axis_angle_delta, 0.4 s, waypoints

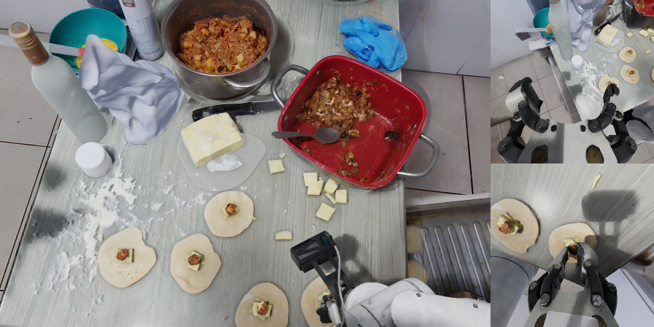R 280 -137 35, 20 15 -97, 56 -83 -1, 17. L 355 440 260, 75 -31 -58, -40 -92 -3, 120. Camera 189 8 815, 39 5 -92, 12 -99 0

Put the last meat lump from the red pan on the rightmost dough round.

right rotation: -0.08 -0.91 0.40 0.1; gripper: 3.2
